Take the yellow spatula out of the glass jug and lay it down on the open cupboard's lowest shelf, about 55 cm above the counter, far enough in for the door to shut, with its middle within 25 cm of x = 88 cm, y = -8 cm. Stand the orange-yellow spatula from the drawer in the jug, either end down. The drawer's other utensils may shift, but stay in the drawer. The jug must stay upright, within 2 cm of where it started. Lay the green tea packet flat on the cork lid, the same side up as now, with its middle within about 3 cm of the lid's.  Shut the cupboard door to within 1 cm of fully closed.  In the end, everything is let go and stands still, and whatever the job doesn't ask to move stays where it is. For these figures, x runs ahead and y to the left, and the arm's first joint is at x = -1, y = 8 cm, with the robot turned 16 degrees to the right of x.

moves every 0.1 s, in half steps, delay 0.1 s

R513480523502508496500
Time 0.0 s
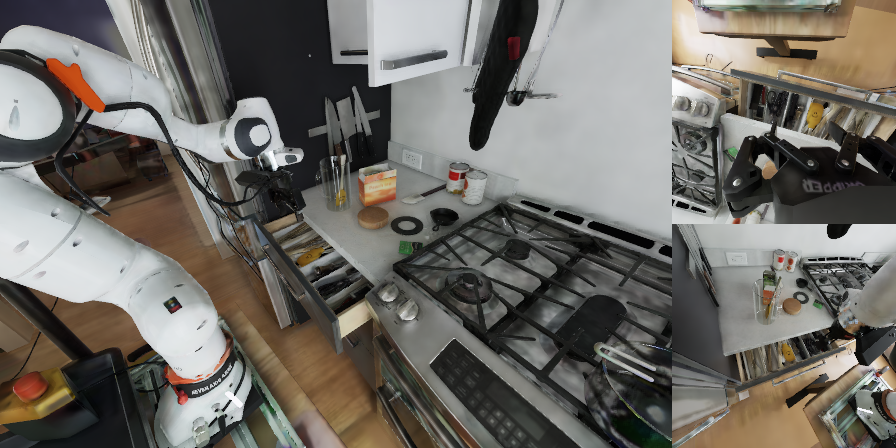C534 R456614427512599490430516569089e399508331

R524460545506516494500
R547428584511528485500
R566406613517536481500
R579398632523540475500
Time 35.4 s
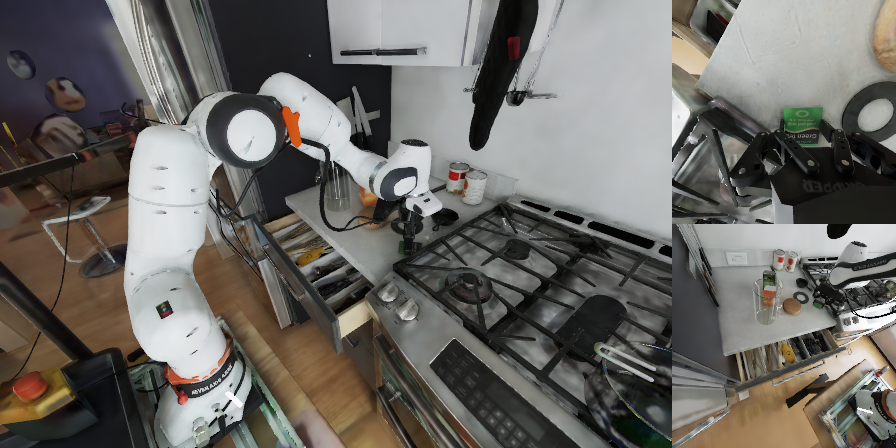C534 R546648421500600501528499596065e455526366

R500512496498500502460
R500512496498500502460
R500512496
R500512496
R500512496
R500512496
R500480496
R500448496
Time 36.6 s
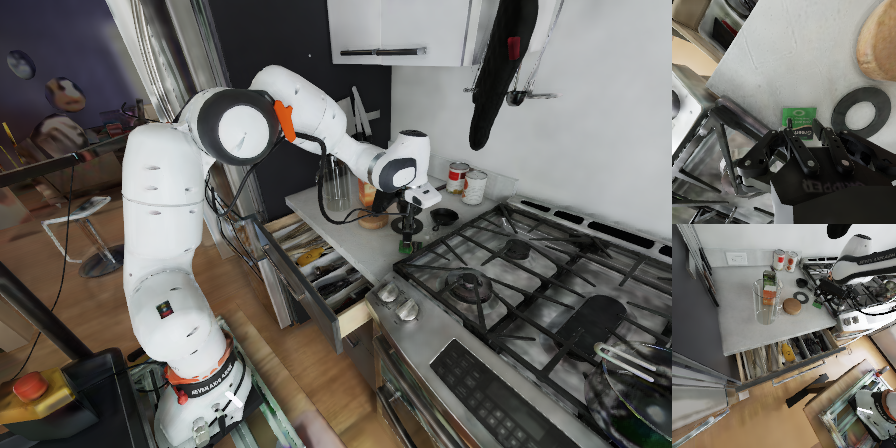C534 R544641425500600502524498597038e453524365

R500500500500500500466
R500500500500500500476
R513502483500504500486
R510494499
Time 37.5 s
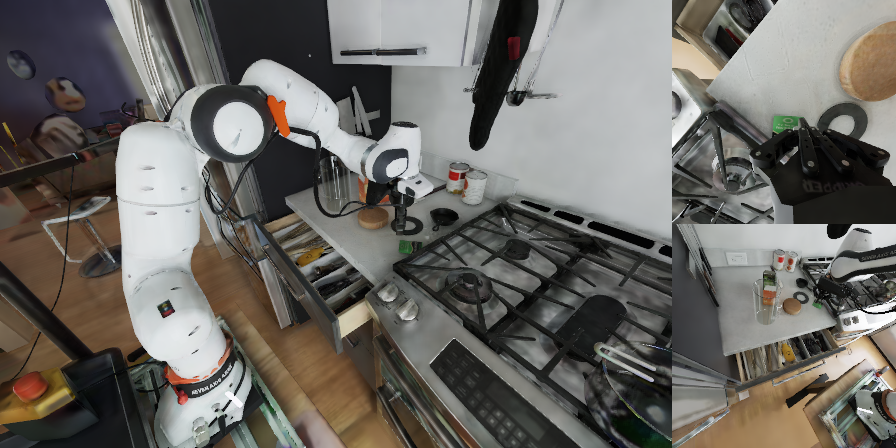C534 R540638429500600502518498598000e450523365

R506492504
R504494502
R504496500
hold
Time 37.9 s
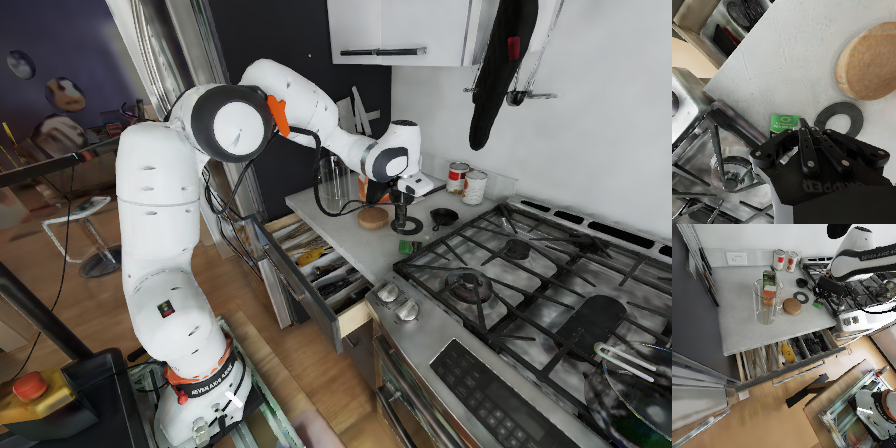C534 R540637430500600503517497598000e450523365

hold
hold
hold
hold
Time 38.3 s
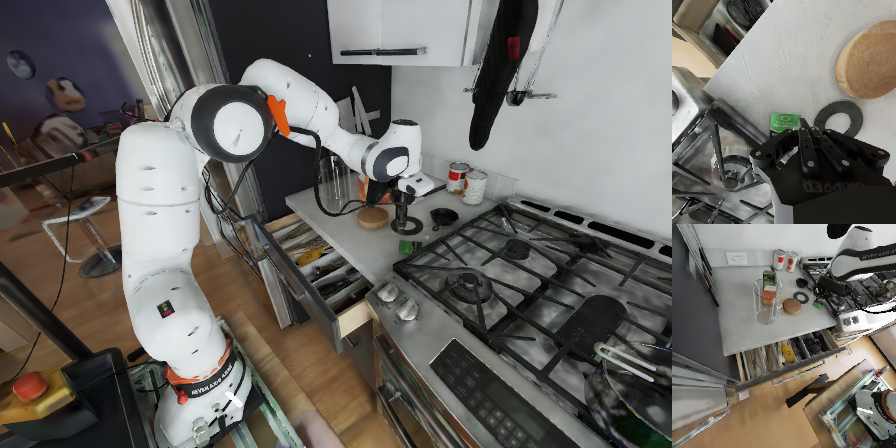C534 R541637430500600503517497598000e451523365

hold
R513508483498508500540
R528516468496514500540
R540522458496520500540
R548528453494524500540
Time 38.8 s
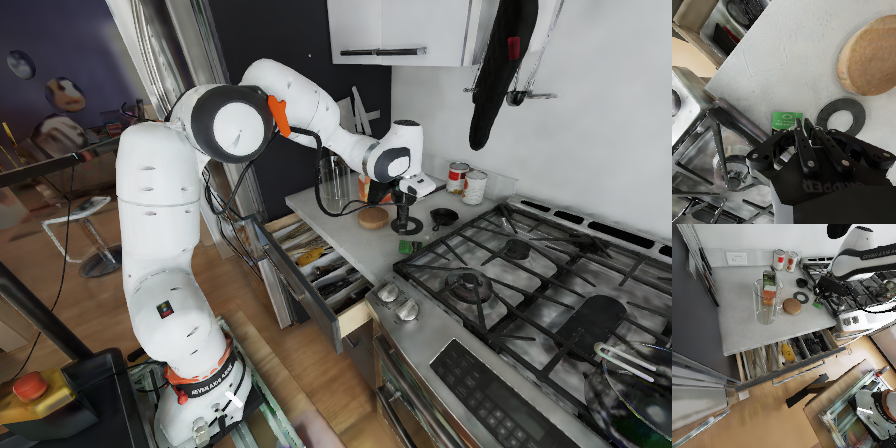C534 R542637428500600503520497598017e451523364

R536524468494518500540
R525518485496512498540
R514512499496506498540
R508508504498504498533
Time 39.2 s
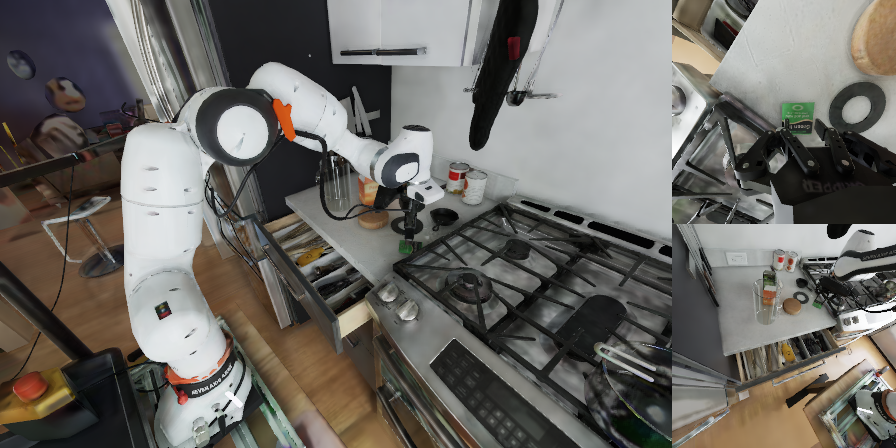C534 R546639423500600502527498596054e453524364

R508508504498504498524
R508508504498504498514
R508508504498502498505
R506506502
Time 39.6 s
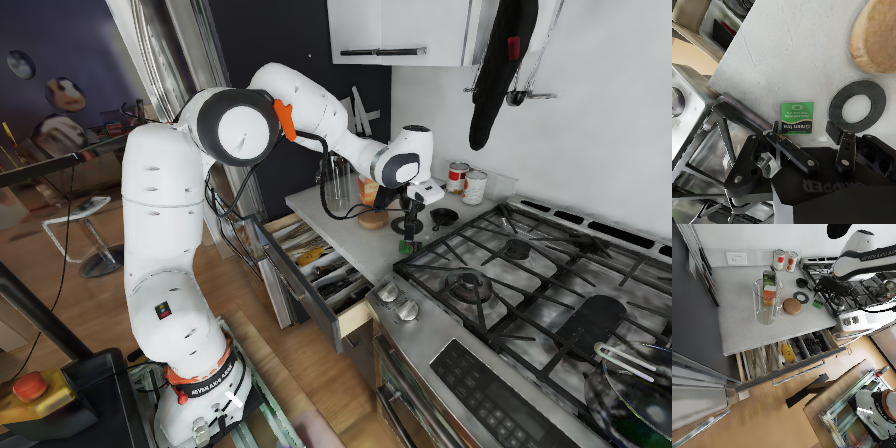C534 R547640423500600502529498596083e453524364

R506504500
R504502498
hold
hold
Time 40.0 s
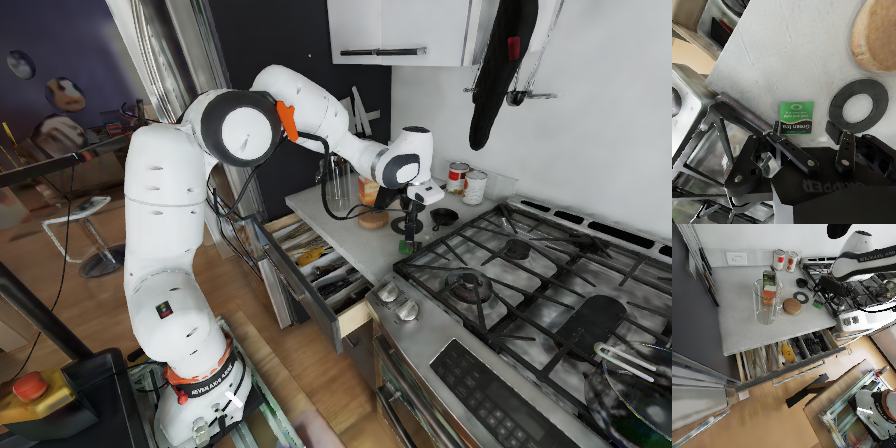C534 R547641423501600501529499596082e454525365

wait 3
R498504500
R498510498
R496516496
R496522496498500502500
R494524494
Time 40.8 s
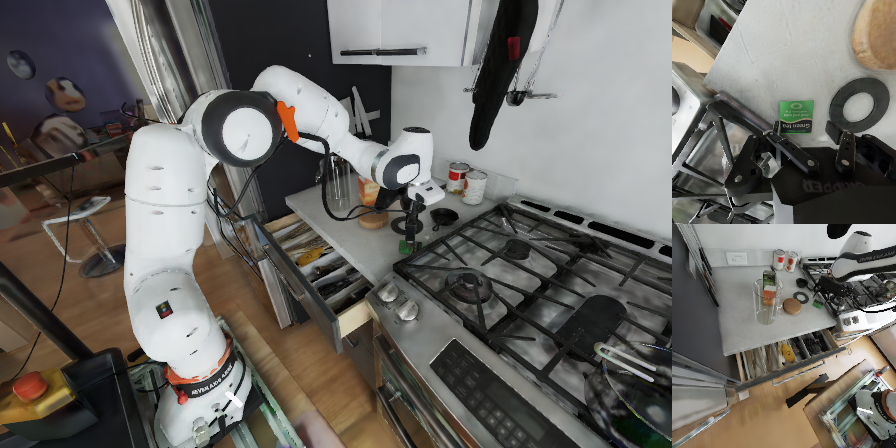C534 R548641423501600501529499596082e454525365

R494524494
R496522494
R496522494
R496522494500498500500
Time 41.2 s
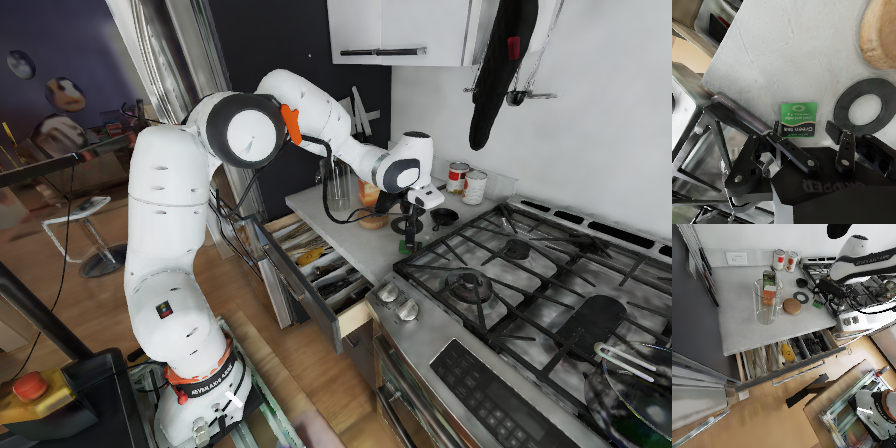C534 R547644423500600500529500596082e455526366

R494522494
R494524494
R492520494
R492520494
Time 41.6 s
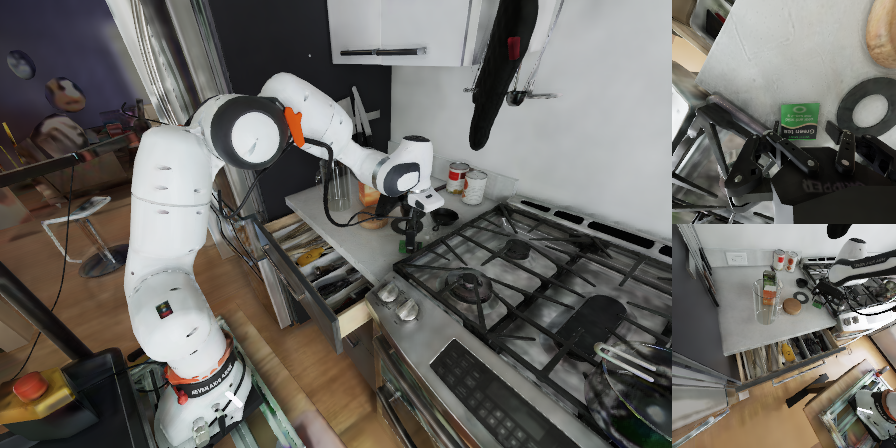C534 R548647423501600500529500596082e456527367

R492520494
R492522494
R492524494
R492524494
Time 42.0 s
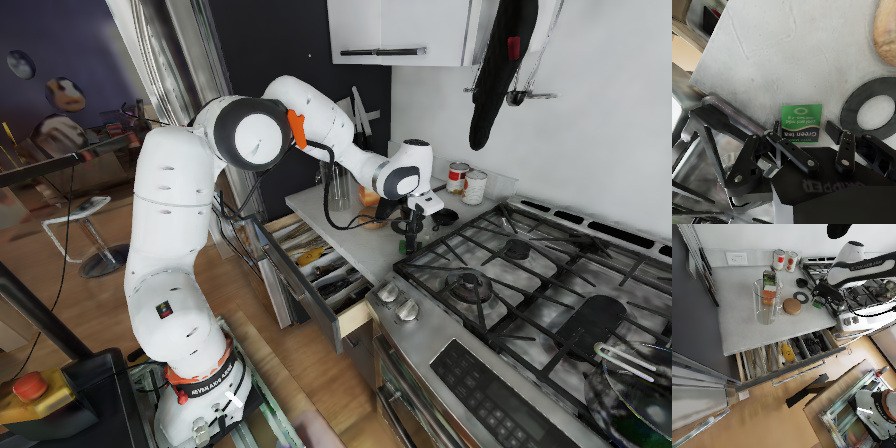C534 R548649422501600499529500596082e457528367

R492526496
R490532495
R490536495
R500500500500500500500
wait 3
R500500500500500500460
R500500500500500500460
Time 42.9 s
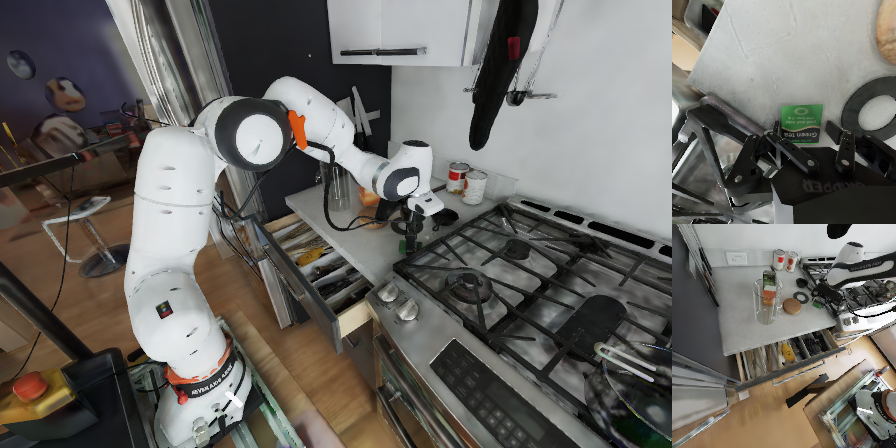C534 R548650422501600499529500596082e457528368

R498502500500500500460
R494508498500500502460
R494510498500500502460
R492512498500500502460
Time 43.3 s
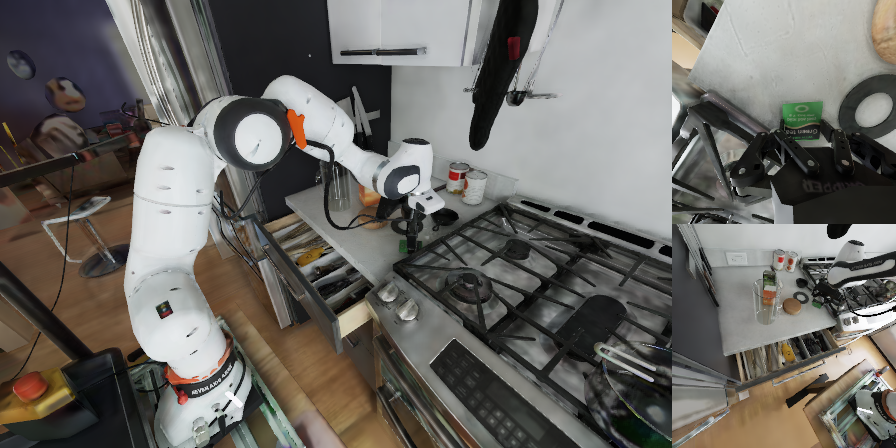C534 R549648423502600499529500596065e457528367

R492512498500500502460
R492512498
R492512498
R492512498
R492512498
R492512498
R492512498
R492512498
R492512498
R492512498
R492512498
R492512498
R492512498
R492486498
R494460498500500504490
R488432505500496506490
R483406513500494506490
R462408542500480506490
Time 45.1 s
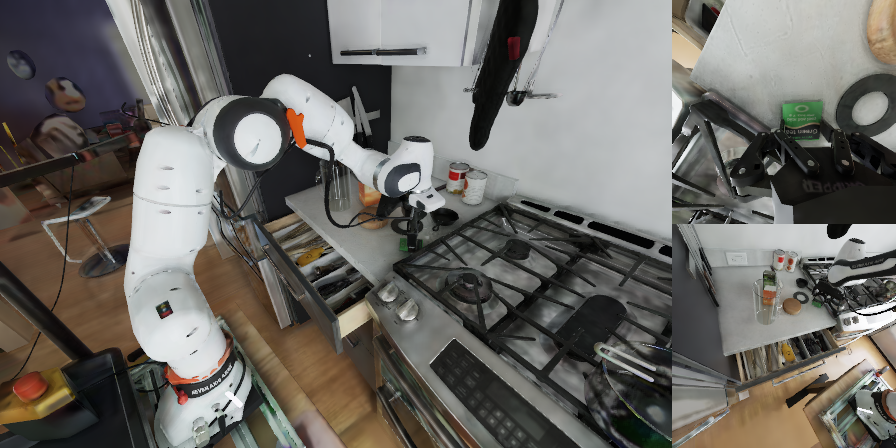C534 R549646423502600500529500596064e456528367

R440422571500468506490
R421448598498456506490
R414470611498452506490
R414482613498448504490
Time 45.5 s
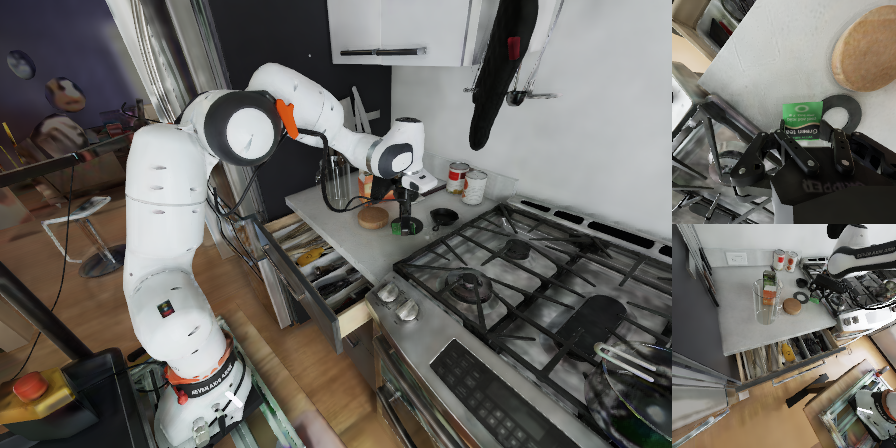C534 R543637435501600501516499599064e453526368

R420486610498448504490
R428488610496448504490
R432490610496448504490
R445506597496454504490
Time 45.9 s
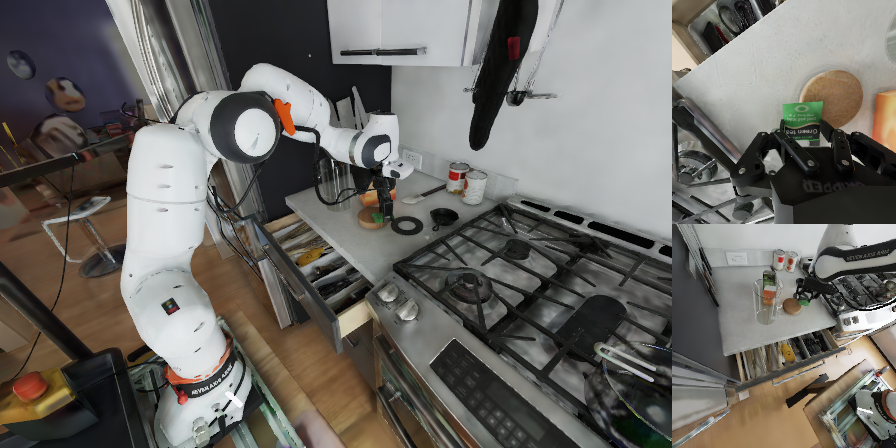C534 R529635453501600501491499600064e450527372

R454522583496460504490
R475520549496472504490
R491512523496482504490
R504498506498490502490
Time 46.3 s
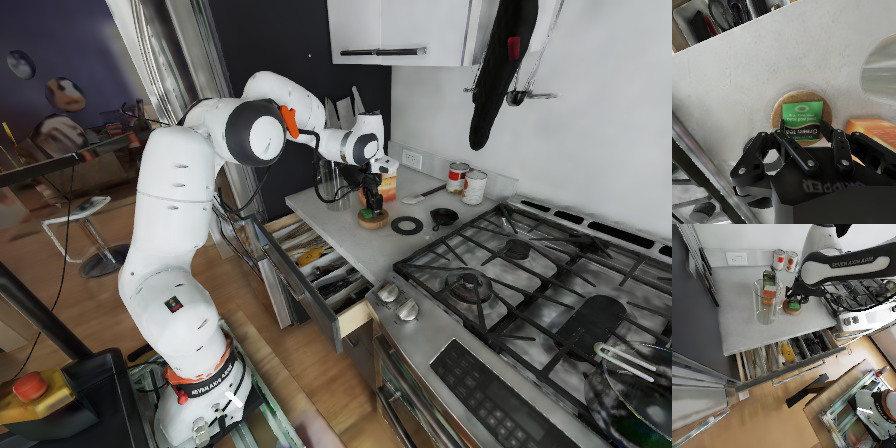C534 R522639465500600500475500597064e450530377

R506488500498492502490
R506484498498494502490
R502486496
R500492496
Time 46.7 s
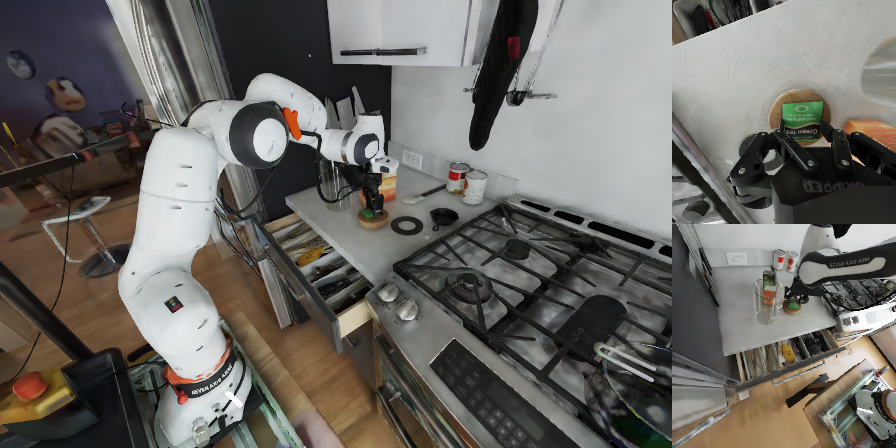C534 R522639466500600500472500596064e451531378

hold
R496502500
R496502500
hold
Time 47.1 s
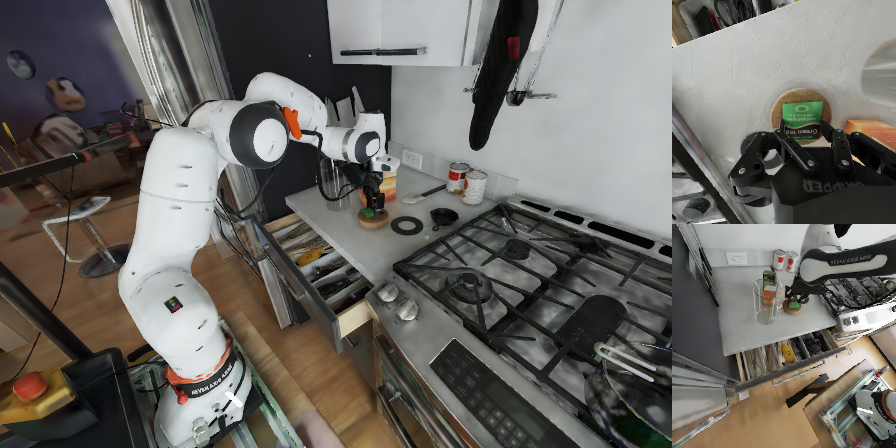C534 R523638465499600499471501596064e451531378

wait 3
R500508500
R500514500
R500520502
R500524502502500498490
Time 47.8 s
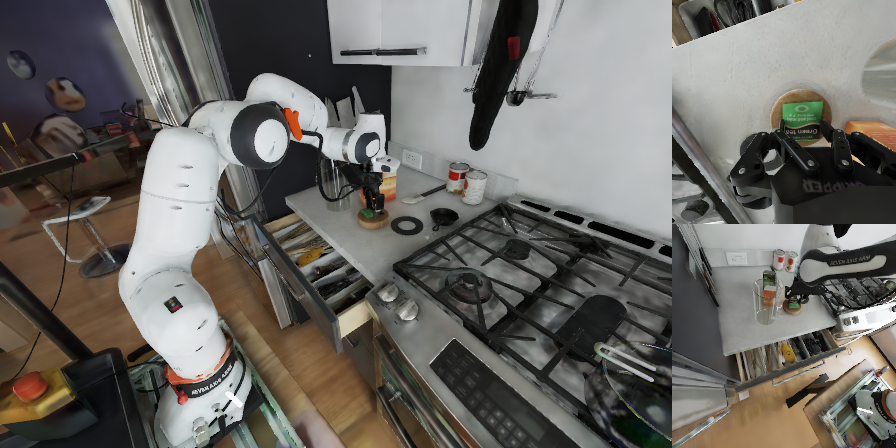C534 R522639465499600499471501596064e452532378

R502518504
R502512504
R504506506506500496518
R504506506506500496518
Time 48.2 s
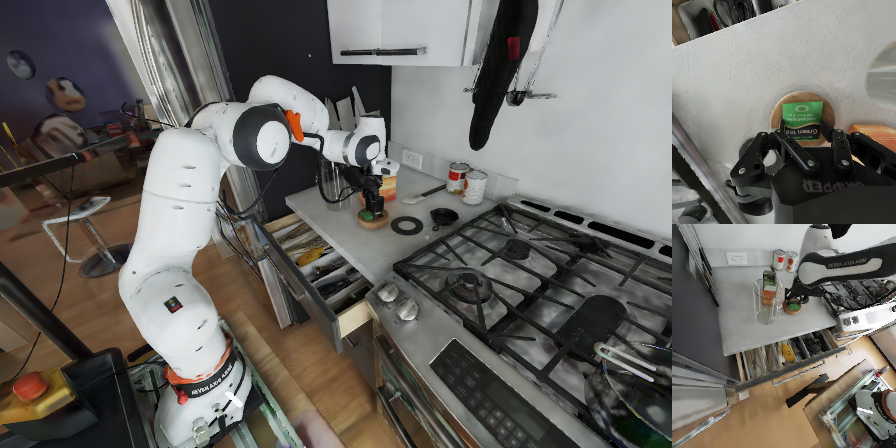C534 R522641465498600498471501596064e452532378

R504506506506500496518
R504506504504500496512
R502504502
hold
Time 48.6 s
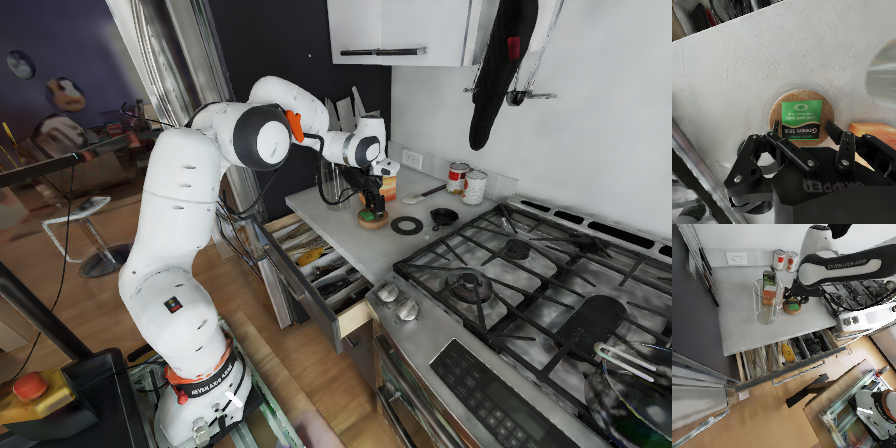C534 R522641465499600499471500596082e452532378

hold
hold
R498498498
R498496498
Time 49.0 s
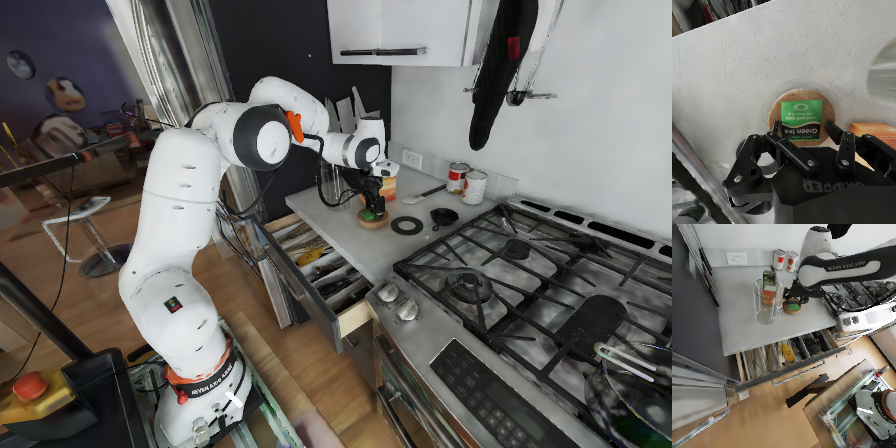C534 R523642466500600500471500596082e452532378

R498496498
R498496498
R492470496
R488442495
R443438477502492498500
R400446459502486496500
R355468440500480494492
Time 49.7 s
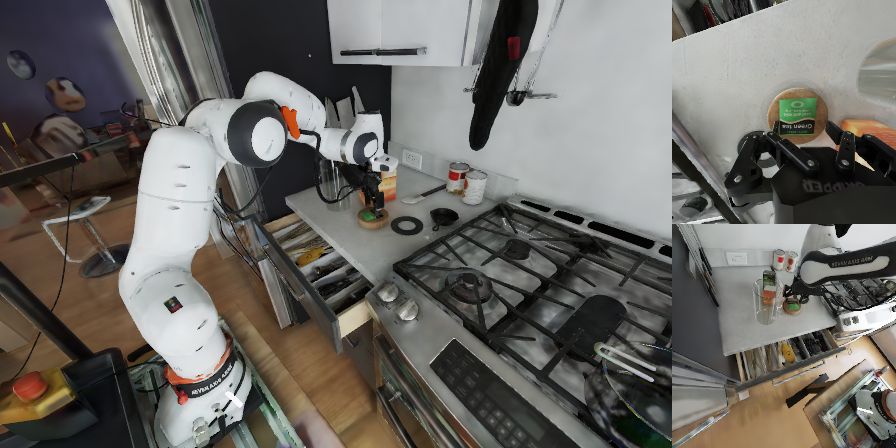C534 R522638466501600502470499595082e451530377

R330484429502476492492
R319494419503474490490
R317498414503474490500
R321496411505474488492
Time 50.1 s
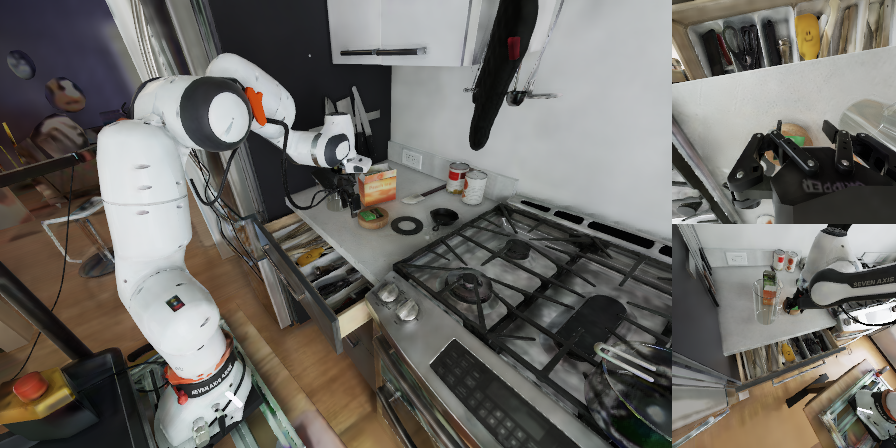C534 R498635460504600503458499591072e437518367

R325494411505474488500
R334508423505476486500
R342522432505480486500
R374556461505486484505
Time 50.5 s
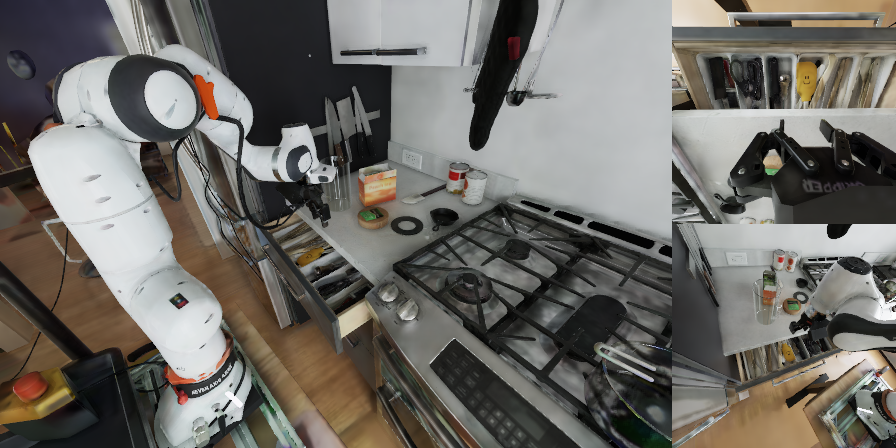C534 R471636450509599506445500583065e424511355

R401584485505492484505
R438608509503498486509
R463622528501502490505
R494624542502504496505
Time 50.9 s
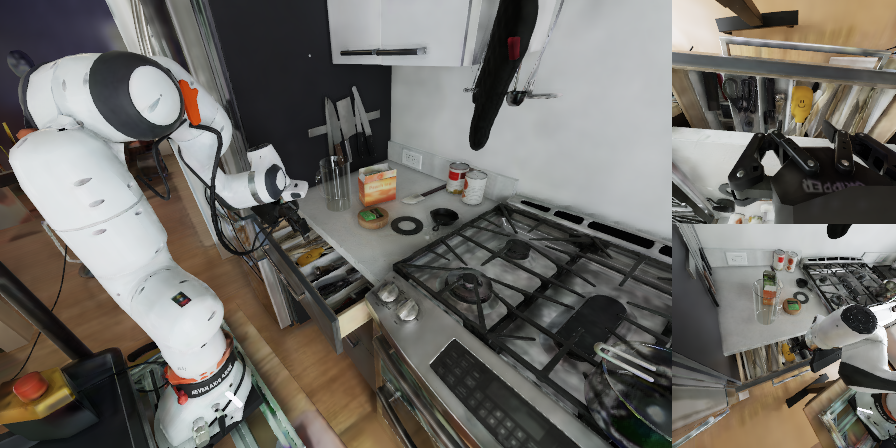C534 R456647446519598508439505579074e420510354

R515624549502506500500
R535610554500506502500
R545598554500506502500
R539570548500506502500
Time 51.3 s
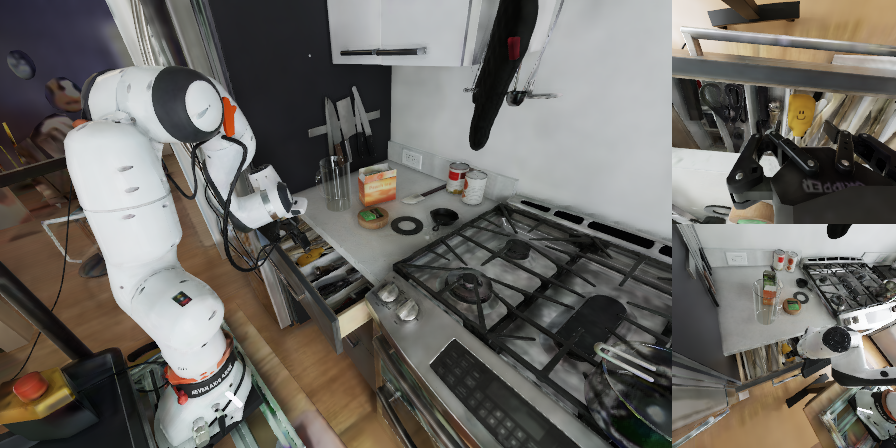C534 R455663449520598509439505579077e428515365

R528544541
R520522533
R513510527
R513504523
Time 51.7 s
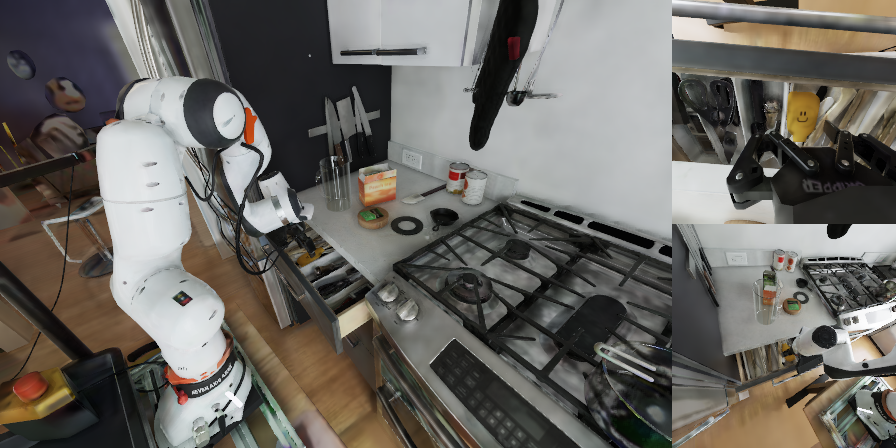C534 R458669451519598508440505580077e433520372

R513506519
R513506515
R511508509
R506506504
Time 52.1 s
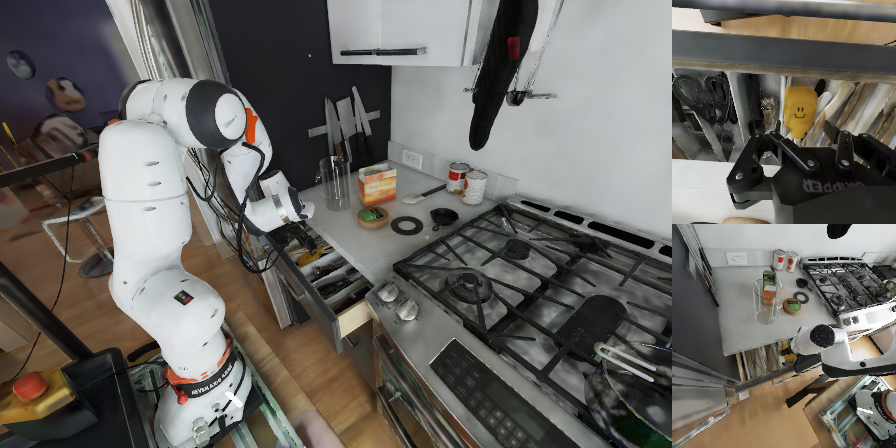C534 R459669454519598509441504581077e434520373

R502504500
hold
R500498496
R500496496
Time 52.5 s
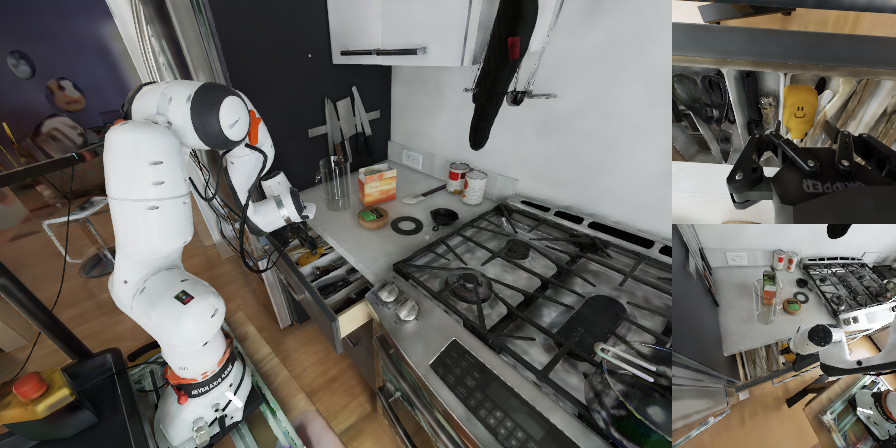C534 R459670454519598509441504581077e434521374

R502496496
R502496496
R502496496
R502496496
R502496496
R500496496
R500496498
R500496498
R500496498
R500496498
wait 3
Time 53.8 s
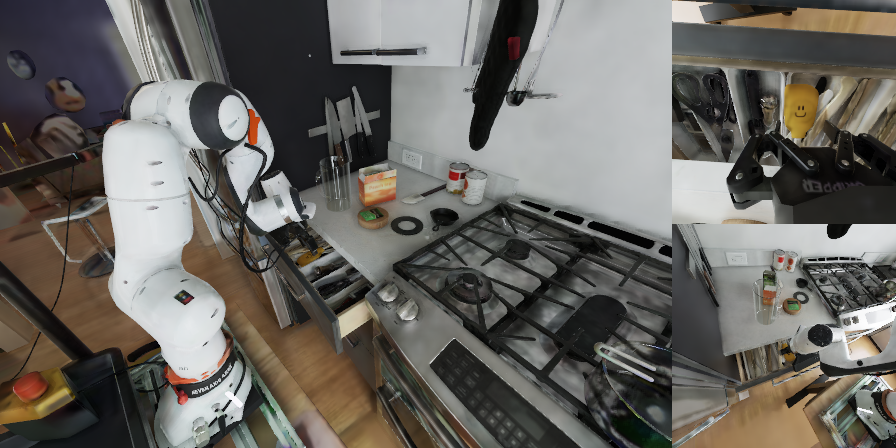C534 R460670454520598508442505581077e434521374

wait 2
R494506496
R492510494
R492512494
R492516494
R494520494
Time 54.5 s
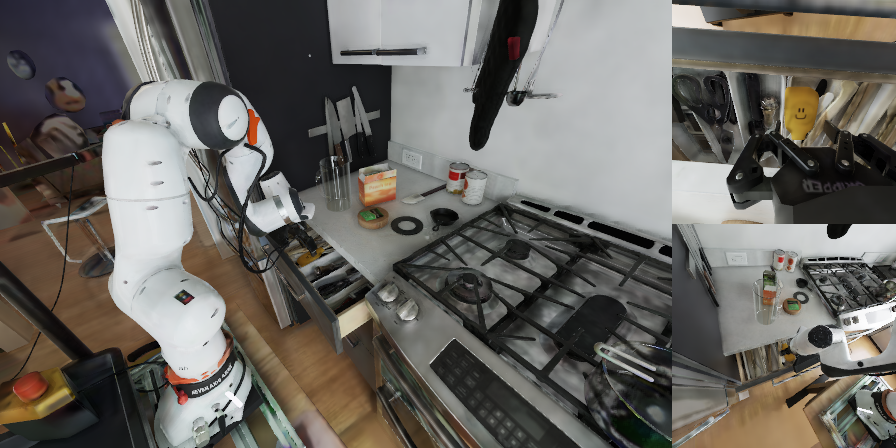C534 R459670454520598508441506581077e434521374

R494520496
R494524498502502502495
R494528502502502502495
R494526504
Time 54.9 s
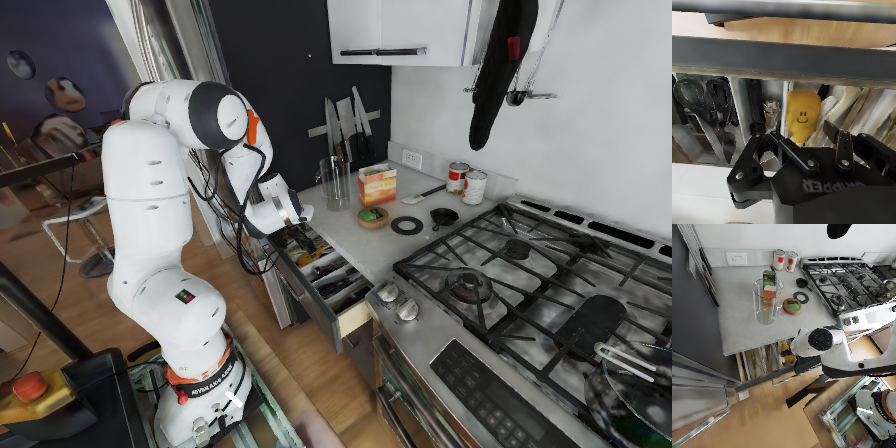C534 R458671452521598507441507581075e434521374

R496530508
R499532510
R501534514
R501536516504500506500
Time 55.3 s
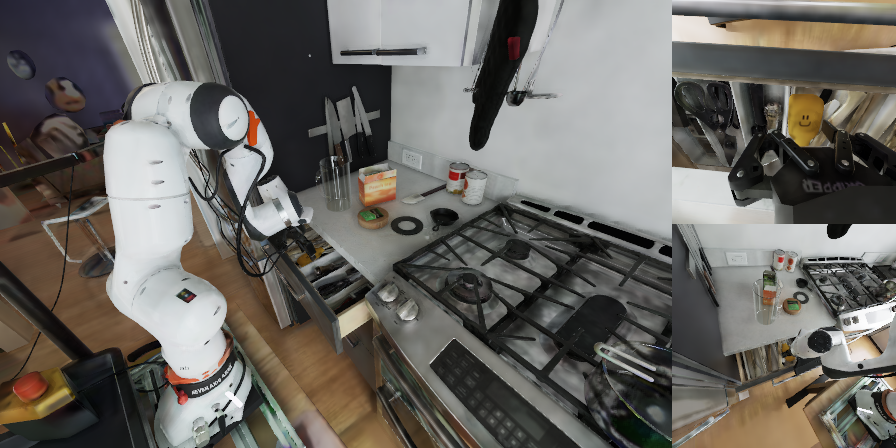C534 R458673451522597506442508581071e434521375

R501536520504500506500
R501538524506500506500
R501538526506500504500
R501538526506500504500
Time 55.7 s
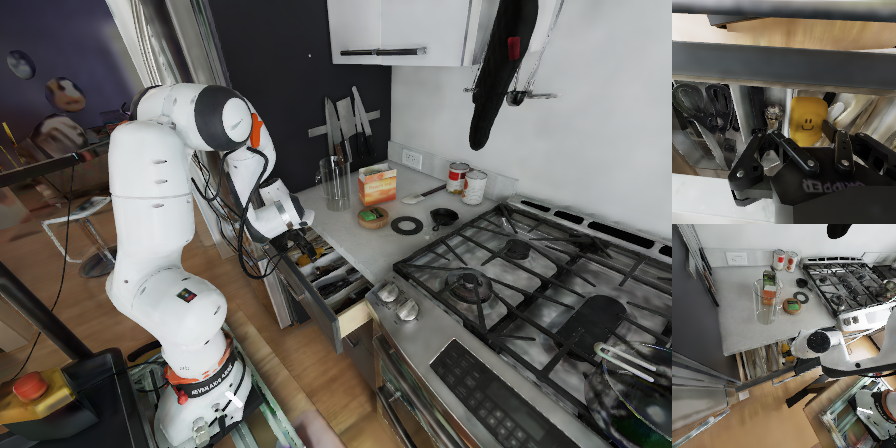C534 R459675450522598505442508581071e434523377

R501538524506500504500
R501538524506500506500
R501532524506500506477
R501524522506500506477
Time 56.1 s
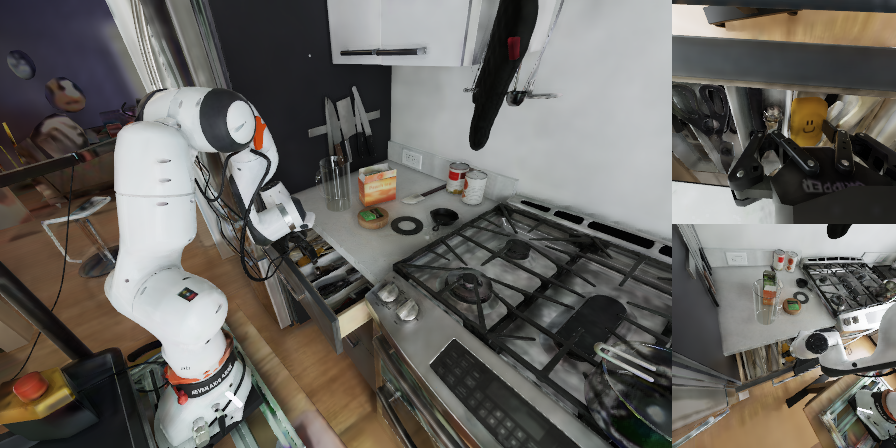C534 R459678451522597506442508581070e435524379

R499520522506500504476
R499518522504500504486
R495516522506498504495
R491518523504498506500
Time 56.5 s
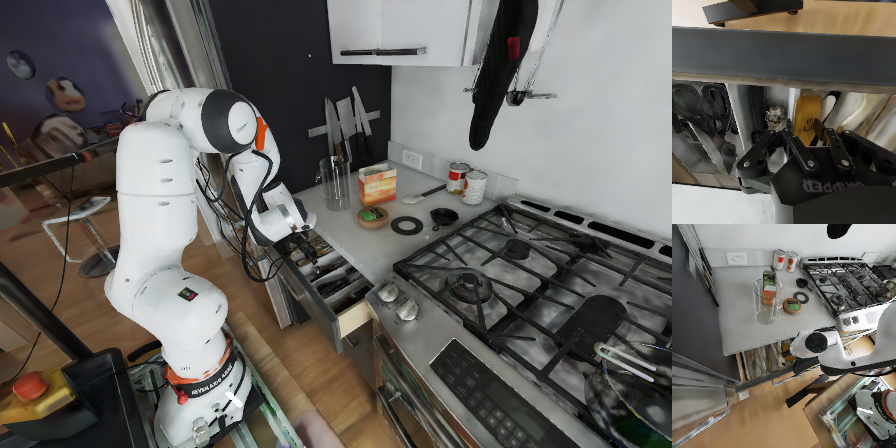C534 R460679450522597506442508581045e436525380

R491518523504498506500
R500500500500500500500
R500500500
hold
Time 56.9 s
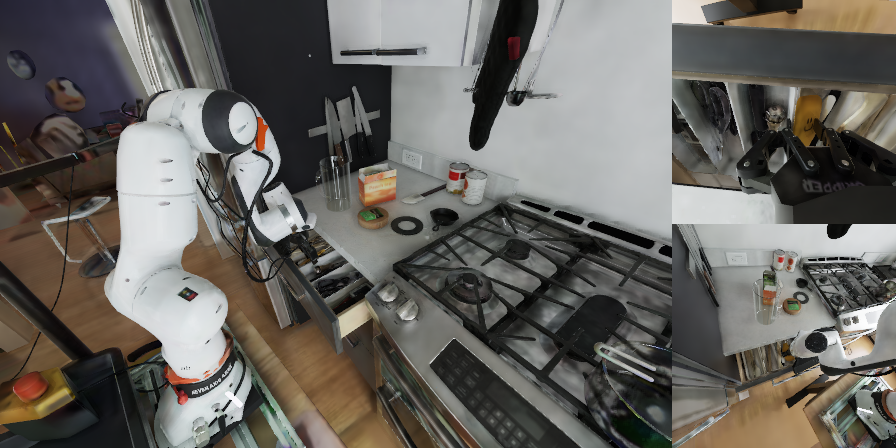C534 R460679451522597506442508581045e436525380

hold
R498500502500500500511
R498500502500500500511
R498500504500500500522
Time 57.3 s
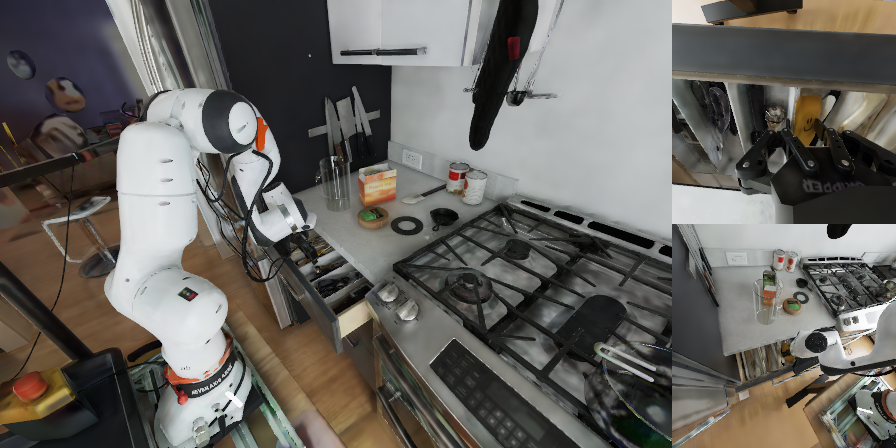C534 R460679451522597506442508581051e436525380

R500500502500502500513
R502498500500502500523
R504498500500502500513
R504498498500502500511
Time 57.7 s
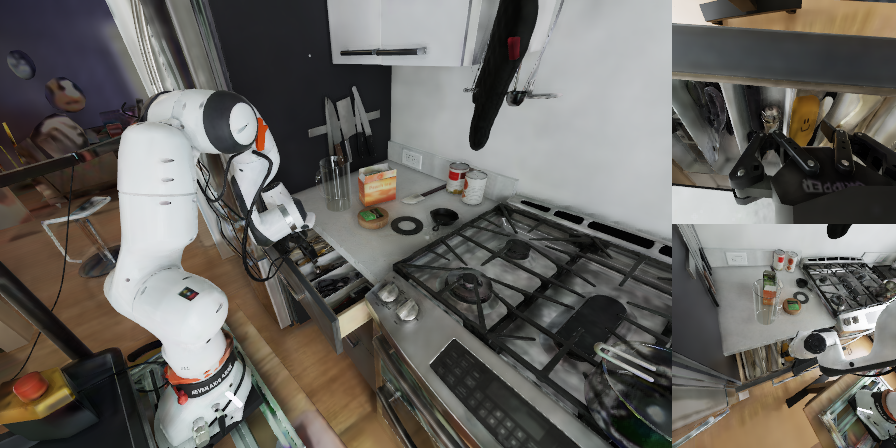C534 R459679452522597507441507581072e435526380

R504498496
R504498496
R506498496
R506498496
